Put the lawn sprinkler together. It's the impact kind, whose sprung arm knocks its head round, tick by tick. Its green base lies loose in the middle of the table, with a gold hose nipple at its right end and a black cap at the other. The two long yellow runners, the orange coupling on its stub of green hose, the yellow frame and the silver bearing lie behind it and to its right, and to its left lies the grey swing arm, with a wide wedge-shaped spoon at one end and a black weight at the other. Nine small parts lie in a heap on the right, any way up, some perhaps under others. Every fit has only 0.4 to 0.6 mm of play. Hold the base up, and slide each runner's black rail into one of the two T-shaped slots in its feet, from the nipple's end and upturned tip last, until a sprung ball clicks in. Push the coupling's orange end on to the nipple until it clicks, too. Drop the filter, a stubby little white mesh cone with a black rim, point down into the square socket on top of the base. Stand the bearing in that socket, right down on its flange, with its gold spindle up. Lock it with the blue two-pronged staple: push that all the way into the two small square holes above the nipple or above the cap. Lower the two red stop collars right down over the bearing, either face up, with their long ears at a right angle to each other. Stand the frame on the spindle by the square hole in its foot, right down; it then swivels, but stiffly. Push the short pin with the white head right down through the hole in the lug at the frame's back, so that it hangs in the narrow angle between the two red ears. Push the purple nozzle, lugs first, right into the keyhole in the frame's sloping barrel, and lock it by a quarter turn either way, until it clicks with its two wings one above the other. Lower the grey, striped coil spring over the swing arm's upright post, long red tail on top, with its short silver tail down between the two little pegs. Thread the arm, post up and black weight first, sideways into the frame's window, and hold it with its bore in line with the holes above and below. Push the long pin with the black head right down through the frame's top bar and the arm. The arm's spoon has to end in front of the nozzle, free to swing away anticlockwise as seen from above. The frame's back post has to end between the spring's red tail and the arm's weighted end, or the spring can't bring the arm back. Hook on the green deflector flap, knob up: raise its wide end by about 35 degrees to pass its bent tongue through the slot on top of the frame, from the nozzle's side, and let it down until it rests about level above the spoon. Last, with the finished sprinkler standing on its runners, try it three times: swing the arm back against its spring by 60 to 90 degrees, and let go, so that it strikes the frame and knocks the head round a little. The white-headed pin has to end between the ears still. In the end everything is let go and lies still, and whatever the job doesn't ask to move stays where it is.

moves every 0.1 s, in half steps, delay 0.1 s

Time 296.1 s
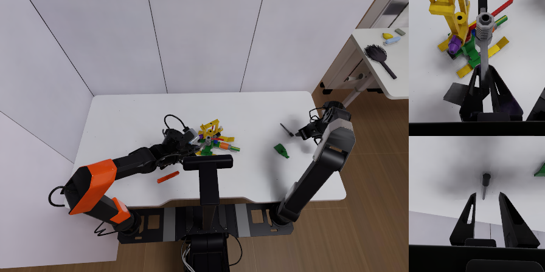C561 R617718376481592533413500451030 L501692345560564548562501421010

R485556514494500501500
R486544512
R490530507
R493520504
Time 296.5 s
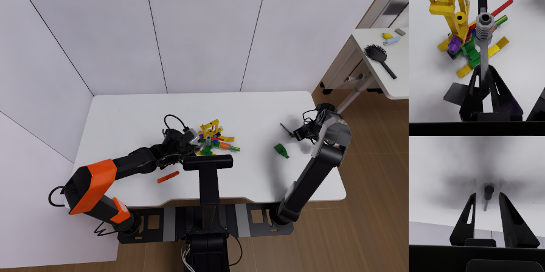C561 R615726379481593532413499451030 L501692345560564548562501421010

R494512501
R496506500
R496502502
R496502502
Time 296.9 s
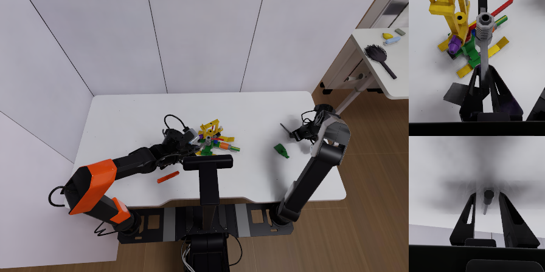C561 R615728379481593532413498451030 L501692345560564548562501421010

R496502502499498498471
R496502502499498498471
R496502502499498498484
R498502501500500500489
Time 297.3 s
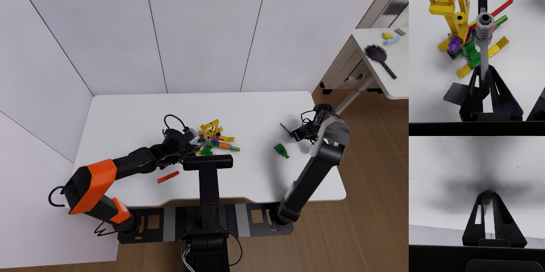C561 R615728379481593531413499451012 L501692345560564548562501421010

R498502501498500501489
R499502498498500501489
R501482502
R503462501
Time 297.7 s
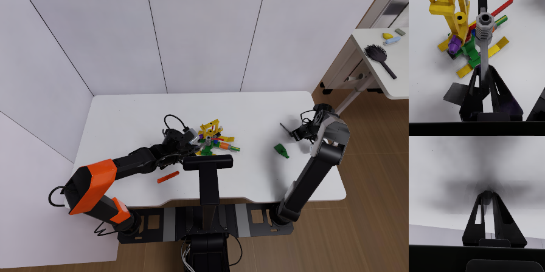C561 R615728379481593531413498451012 L501692345560564548562501421010

R504448503
R505444504
R504460503505500497490
R505478504505500497490
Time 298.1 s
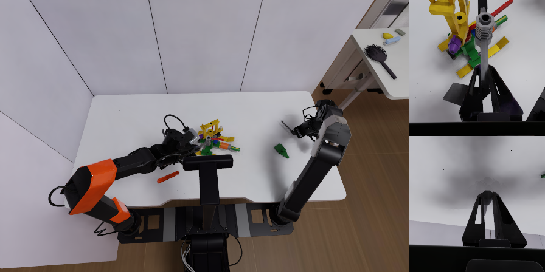C561 R614721379480594529413497451012 L501692345560564548562501421010

R504490500
R504492498
R504492500
R503492501
R503494501
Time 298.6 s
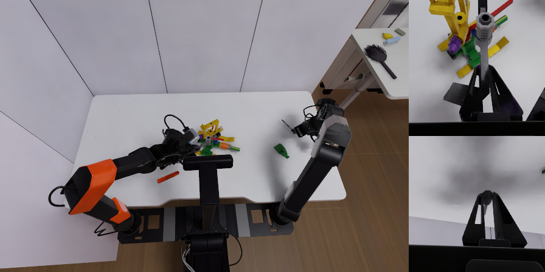C561 R614720379481593530413498451012 L501692345560564548562501421010

R502496499
hold
hold
hold
